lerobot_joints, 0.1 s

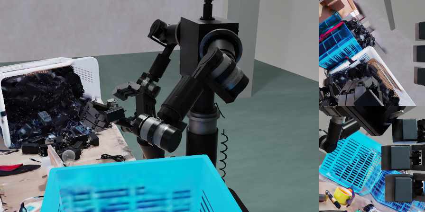R joints 119 -78 -140 -39 52 -60 56, 449 7 289, -31 95 -6, -94 -29 17, 6, tips -113 -71 126, -95 -94 120, -62 -98 114, -40 -117 107. L joints -131 -42 -133 -87 -37 -107 75, 366 135 355, 75 -53 -39, 35 -18 92, 73, tips -110 56 137, -129 139 139, -104 158 137, -79 176 130. Torso joints 59. Base. Camera 513 1534 887, -19 -92 -34, -98 20 0
{"right_j1.pos": 118.6, "right_j2.pos": -78.1, "right_j3.pos": -139.8, "right_j4.pos": -39.2, "right_j5.pos": 51.6, "right_j6.pos": -60.2, "right_j7.pos": 55.6, "right_grip.pos": 5, "right_thumb_x.pos": -113.3, "right_thumb_y.pos": -71.1, "right_thumb_z.pos": 125.6, "right_index_x.pos": -95.3, "right_index_y.pos": -93.9, "right_index_z.pos": 120.5, "right_middle_x.pos": -61.7, "right_middle_y.pos": -98.3, "right_middle_z.pos": 114.0, "right_ring_x.pos": -40.2, "right_ring_y.pos": -117.1, "right_ring_z.pos": 107.2, "left_j1.pos": -131.5, "left_j2.pos": -42.1, "left_j3.pos": -133.4, "left_j4.pos": -86.8, "left_j5.pos": -36.7, "left_j6.pos": -107.2, "left_j7.pos": 75.2, "left_grip.pos": 64, "left_thumb_x.pos": -109.9, "left_thumb_y.pos": 56.3, "left_thumb_z.pos": 137.2, "left_index_x.pos": -129.2, "left_index_y.pos": 138.5, "left_index_z.pos": 139.4, "left_middle_x.pos": -104.0, "left_middle_y.pos": 157.6, "left_middle_z.pos": 137.4, "left_ring_x.pos": -79.2, "left_ring_y.pos": 176.0, "left_ring_z.pos": 129.6, "t1.pos": 58.9, "forward.pos": 0.0, "left.pos": 0.0, "turn_left.pos": 0.0}

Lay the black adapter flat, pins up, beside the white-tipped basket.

{"right_j1.pos": 118.6, "right_j2.pos": -76.6, "right_j3.pos": -140.2, "right_j4.pos": -40.1, "right_j5.pos": 50.9, "right_j6.pos": -59.8, "right_j7.pos": 55.2, "right_grip.pos": 4, "right_thumb_x.pos": -113.5, "right_thumb_y.pos": -70.9, "right_thumb_z.pos": 125.7, "right_index_x.pos": -95.4, "right_index_y.pos": -94.1, "right_index_z.pos": 120.6, "right_middle_x.pos": -61.5, "right_middle_y.pos": -98.1, "right_middle_z.pos": 113.8, "right_ring_x.pos": -40.1, "right_ring_y.pos": -116.8, "right_ring_z.pos": 107.0, "left_j1.pos": -131.3, "left_j2.pos": -40.8, "left_j3.pos": -132.6, "left_j4.pos": -88.0, "left_j5.pos": -35.4, "left_j6.pos": -107.5, "left_j7.pos": 76.2, "left_grip.pos": 64, "left_thumb_x.pos": -109.7, "left_thumb_y.pos": 56.4, "left_thumb_z.pos": 137.2, "left_index_x.pos": -129.8, "left_index_y.pos": 139.2, "left_index_z.pos": 139.6, "left_middle_x.pos": -104.0, "left_middle_y.pos": 157.5, "left_middle_z.pos": 137.4, "left_ring_x.pos": -79.2, "left_ring_y.pos": 176.0, "left_ring_z.pos": 129.6, "t1.pos": 58.9, "forward.pos": 0.0, "left.pos": 0.0, "turn_left.pos": 0.0}
